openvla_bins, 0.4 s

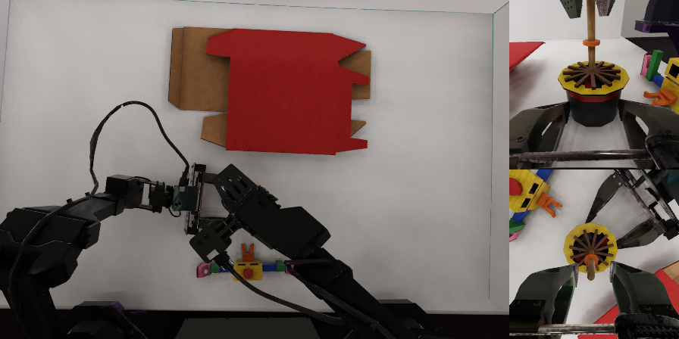R -10 66 705, -4 8 100, -64 -77 4, 34. L -41 74 818, 95 13 27, -12 99 -6, 62. Camera 854, 1 -7 -100

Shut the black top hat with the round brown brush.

128 128 128 129 123 87 0 128 128 128 128 128 128 83
